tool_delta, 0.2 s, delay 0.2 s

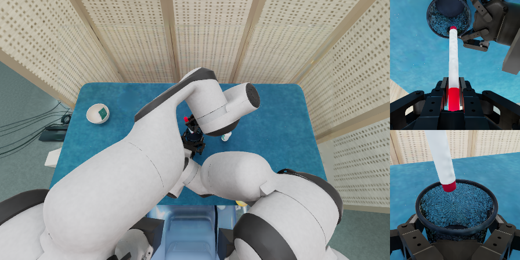R 0 822 287, 29 40 87, 95 -2 -31, 79. L -19 646 289, -53 84 15, -29 -2 -96, 14. Camera 894, 0 93 36, 100 -1 0

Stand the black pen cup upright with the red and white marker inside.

R499490505501501501460 L492491499499495496486
